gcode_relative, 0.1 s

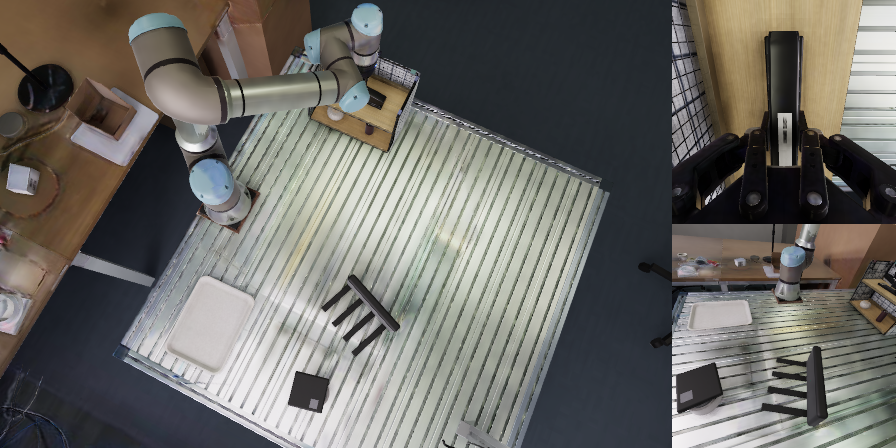R 249 467 192, 0 1 -100, 0 -100 -1, 28. Camera 504 -239 1419, -11 23 -97, 90 44 0

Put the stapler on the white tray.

G91 G1 X-0.2 Y-3.6 Z10.3 A-0.1 B0.1 C-0.1 S0.3
